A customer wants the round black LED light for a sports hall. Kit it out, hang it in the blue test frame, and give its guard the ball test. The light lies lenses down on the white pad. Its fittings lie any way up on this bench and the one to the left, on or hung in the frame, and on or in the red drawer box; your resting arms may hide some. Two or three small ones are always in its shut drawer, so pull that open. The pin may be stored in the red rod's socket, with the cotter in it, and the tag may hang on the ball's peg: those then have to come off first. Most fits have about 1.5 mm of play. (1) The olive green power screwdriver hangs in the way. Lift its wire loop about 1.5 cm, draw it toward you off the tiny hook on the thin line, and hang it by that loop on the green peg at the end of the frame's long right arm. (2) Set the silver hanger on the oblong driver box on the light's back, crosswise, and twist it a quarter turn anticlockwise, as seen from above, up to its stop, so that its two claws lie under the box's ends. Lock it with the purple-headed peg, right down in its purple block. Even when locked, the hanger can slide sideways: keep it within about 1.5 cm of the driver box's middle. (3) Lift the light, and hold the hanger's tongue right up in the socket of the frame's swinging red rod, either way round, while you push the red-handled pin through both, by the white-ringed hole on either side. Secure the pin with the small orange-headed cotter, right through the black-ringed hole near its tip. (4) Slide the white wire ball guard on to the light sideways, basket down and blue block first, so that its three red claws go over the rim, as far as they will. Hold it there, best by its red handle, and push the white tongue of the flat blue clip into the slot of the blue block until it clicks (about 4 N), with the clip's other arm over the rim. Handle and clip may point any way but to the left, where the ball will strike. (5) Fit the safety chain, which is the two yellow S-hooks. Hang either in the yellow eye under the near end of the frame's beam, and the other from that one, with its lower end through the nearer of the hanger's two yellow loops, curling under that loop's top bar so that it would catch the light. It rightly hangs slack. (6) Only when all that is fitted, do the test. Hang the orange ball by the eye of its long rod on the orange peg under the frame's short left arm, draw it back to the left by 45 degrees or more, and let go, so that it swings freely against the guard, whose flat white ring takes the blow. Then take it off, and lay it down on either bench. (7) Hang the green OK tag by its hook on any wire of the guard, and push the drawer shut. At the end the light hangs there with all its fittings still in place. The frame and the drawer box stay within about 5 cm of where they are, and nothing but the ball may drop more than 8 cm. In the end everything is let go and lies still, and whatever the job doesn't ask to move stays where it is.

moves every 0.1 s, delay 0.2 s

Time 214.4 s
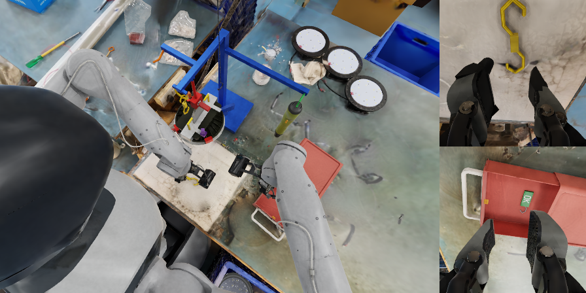C572 R538690278500600501547499588032e545612202 L464731292500600500453500412031e421618335

L498529500
L498520500
L498514499
L500507499500500500469e508497492
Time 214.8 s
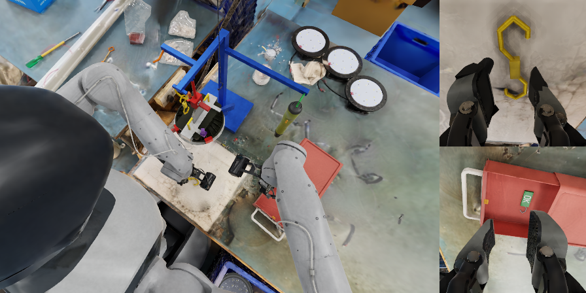C572 R538690278500600501547499588032e545612202 L464743292500600501453501412031e426622332

L500503498500500500469e507494493
L501500501500501500482
L500500501500500500491
L500500501500500500491
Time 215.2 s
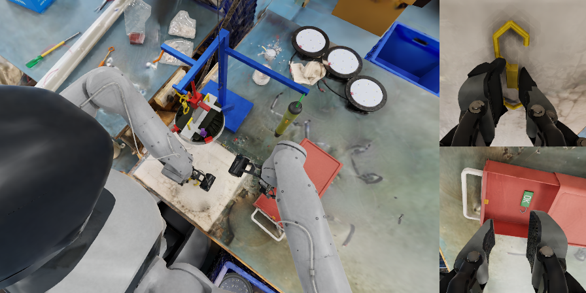C572 R538690278500600501547499588032e545612202 L464745291500600500453500412011e428623330

L500500501500500500491
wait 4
L500495500
L500489500
L502476503498497493491
L503466506496494486491e473468517
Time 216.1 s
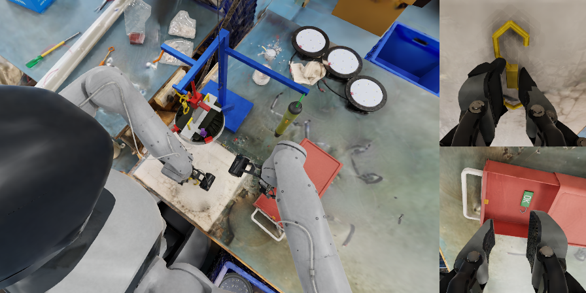C572 R538690278500600501547499588032e545612202 L464744292500600500453500412010e427621331

L503459514493490476491e451468528
L503456519492487469491
L493457520488485472491
L487459516485486475491
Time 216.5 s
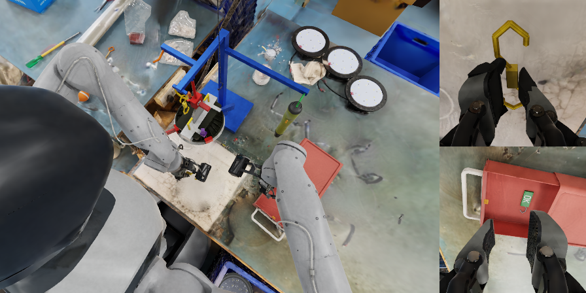C572 R538690278500600501547499588032e545612202 L467730296528596495464505407010e412612339

L478462516482487482491
L470464513478489487491
L464465514475490492491
L457467513473491497491
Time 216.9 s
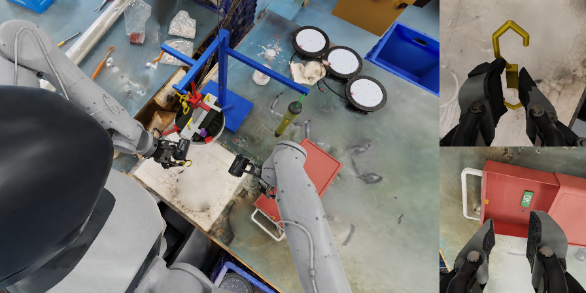C572 R538690278500600501547499588032e545612202 L460713301559579481481490402010e377610347

L457468514473492499491e405518462
L458469514472493500491e413534453
L472471519475489497491
L485473521479486494491
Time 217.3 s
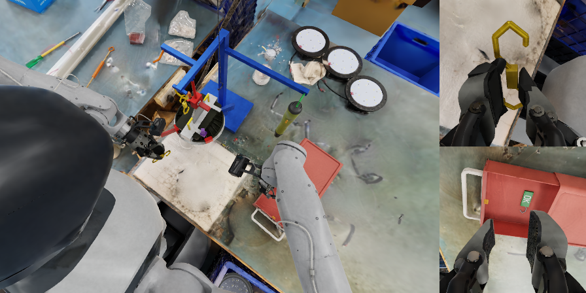C572 R538690278500600501547499588032e545612202 L442700304563564456489452413010e340614336

L500474521484484490491
L513474524487481487491
L525478527492478486491
L533482528495475485491
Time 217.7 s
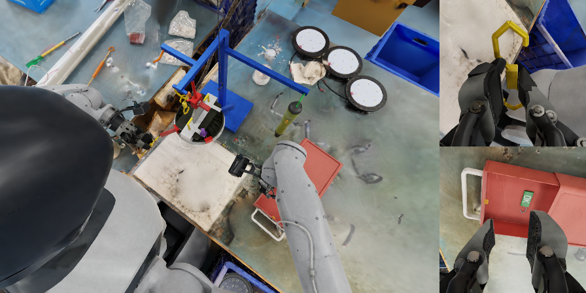C572 R538690278500600501547499588032e545612202 L437689312577544454499429430010e318636317

L542483525498474484491e505535491
L549484526500473484491e514557487
L548482521501476484491
L544482518501479485491
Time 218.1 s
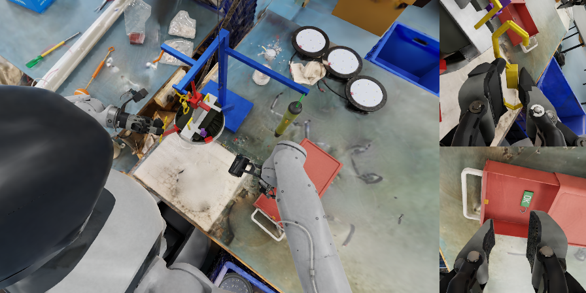C572 R538690278500600501547499588032e545612202 L452683326596524487510425435010e318650310

L535485515500483488491
L528489512500486490491
L519493508500491493491
L512496504500495496491
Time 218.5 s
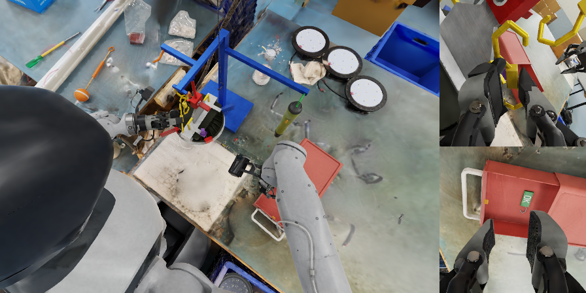C572 R538690278500600501547499588032e545612202 L468677334598506517515424437010e328672304

L505498504500497499491
L501499501
hold
hold
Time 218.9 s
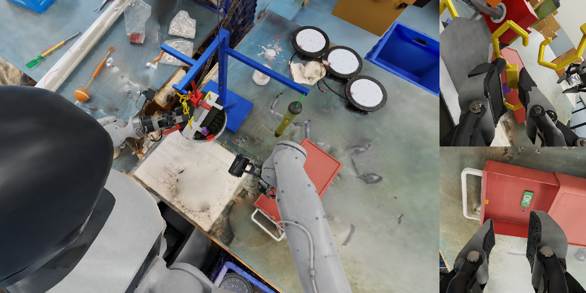C572 R538690278500600501547499588032e545612202 L472676335597501525516423439010e334679302

hold
hold
hold
hold
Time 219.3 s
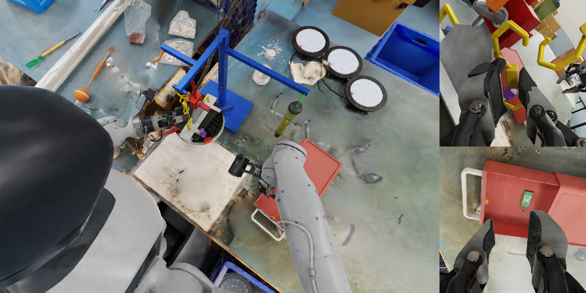C572 R538690278500600501547499588032e545612202 L472676335597501524516423439010e334679302

hold
hold
hold
hold
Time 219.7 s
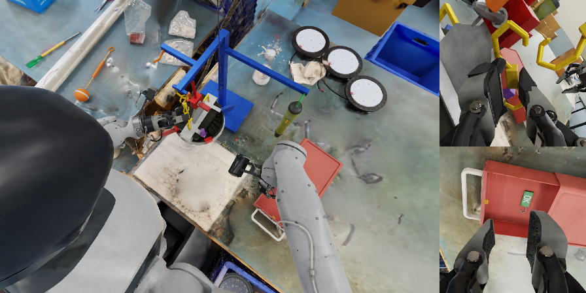C572 R538690278500600501547499588032e545612202 L472676335597501524516423439010e334679302

hold
L501499497
L502497493
L503495488
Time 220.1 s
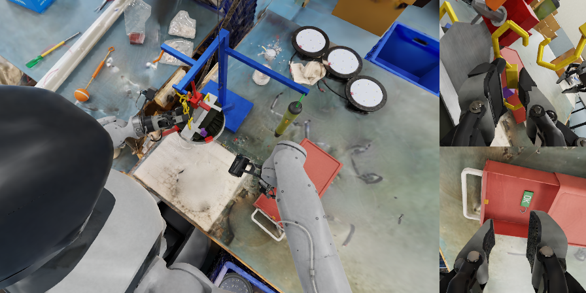C572 R538690278500600501547499588032e545612202 L472676335597501525516423439010e334679302

L503494486
L503496486502500500491
L503499486504500500491
L502503492510500502491
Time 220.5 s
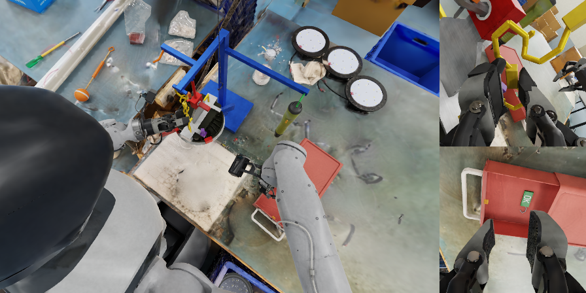C572 R538690278500600501547499588032e545612202 L473674331597501525517423438010e334679301

L500505497516500503491
L499505502520500504491
L499505503520500505491
L499504505520500504491
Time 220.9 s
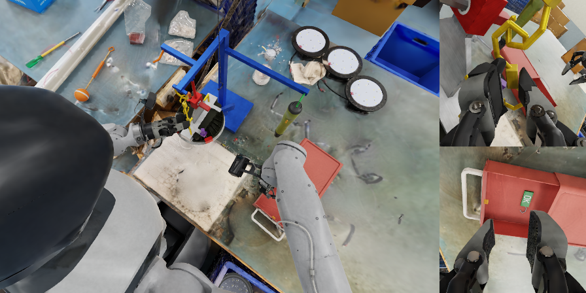C572 R538690278500600501547499588032e545612202 L473675329597500525519436425010e334679302

L499504506521500504491
L499506507521500505491
L500506508521500505491e500497505
L500506509520500504491e501499504
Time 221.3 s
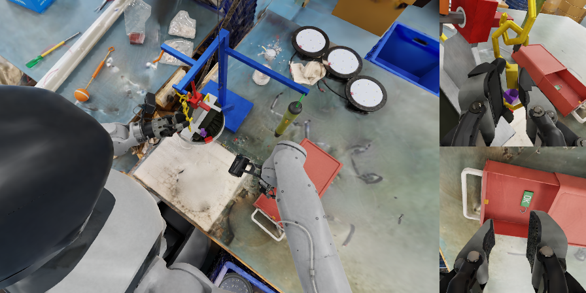C572 R538690278500600501547499588032e545612202 L473677330597498525523463410010e333676306

L500506510518500504491
L500504507513500503491
L499503505508500502491
L500502502504500501491
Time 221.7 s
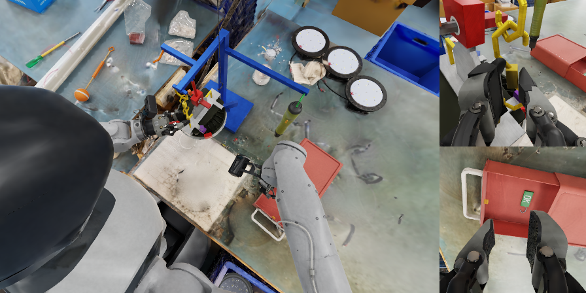C572 R538690278500600501547499588032e545612202 L473679333597497524524490403010e333675308

L500502502
L500502501
L500502502
L500502502
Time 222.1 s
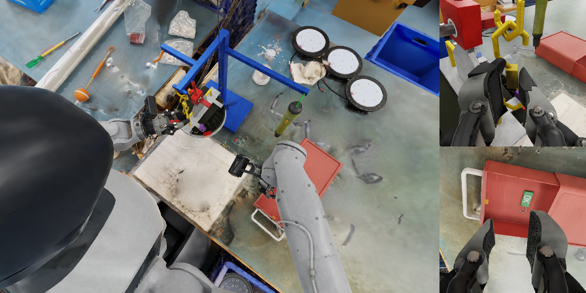C572 R538690278500600501547499588032e545612202 L473679334597497524523496403010e333674309

L500502502
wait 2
L500503500
L500504500
L500505500
